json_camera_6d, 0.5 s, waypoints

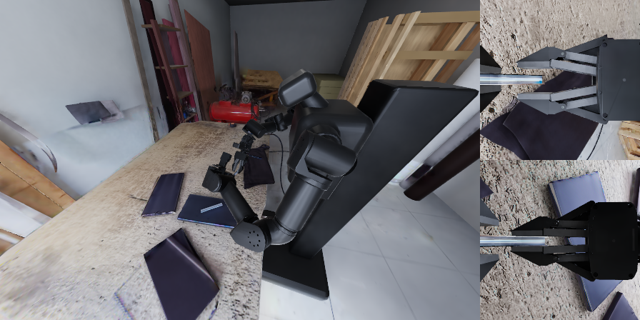R -22 68 875, -35 94 1, -85 -32 42, 30. L -52 101 845, 40 13 91, 85 33 -42, 13. Camera 700, 0 -78 -62
{"right": {"position": [-0.022, 0.068, 0.875], "rotation": [-0.403, -0.136, -0.905, -0.846, -0.323, 0.425], "gripper": 0.030}, "left": {"position": [-0.052, 0.101, 0.845], "rotation": [0.356, -0.934, -0.020, 0.846, 0.331, -0.419], "gripper": 0.013}}

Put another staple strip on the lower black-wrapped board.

{"right": {"position": [0.008, -0.017, 0.936], "rotation": [-0.545, -0.147, -0.826, -0.713, -0.437, 0.548], "gripper": 0.030}, "left": {"position": [-0.078, 0.133, 0.792], "rotation": [0.258, -0.966, 0.018, 0.923, 0.241, -0.300], "gripper": 0.000}}
